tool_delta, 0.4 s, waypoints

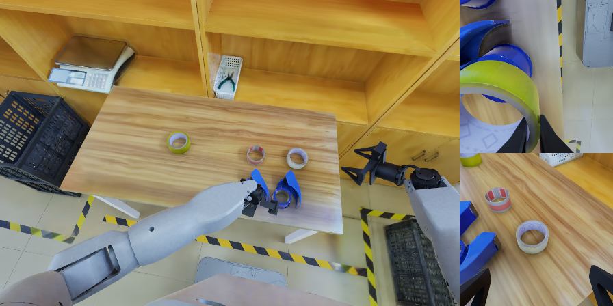R 435 734 347, -64 50 58, 68 0 74, 90. L 63 828 216, 4 99 10, -30 11 -95, 12. Base. Head 11 63. Camera 946, 0 89 46, 100 0 0

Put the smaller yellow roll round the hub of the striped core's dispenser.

R500500500500500500501 L503490502510498499488 B500500500 E500501
